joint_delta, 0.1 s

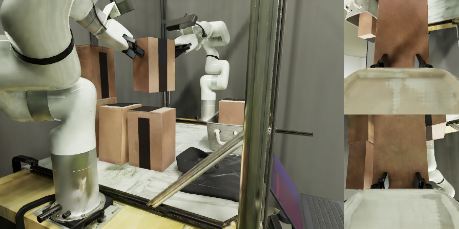R joints 0 -24 -46 -54 20 62, 26 1 412, 30 81 -51, -94 35 0, 51. L joints 39 -50 -33 -59 59 80, 86 153 409, -31 -80 -52, 93 -36 0, 51. Camera -413 853 330, 44 -88 -19, -90 -44 0

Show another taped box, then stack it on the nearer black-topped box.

R485525477603496393499 L516484497535516470499
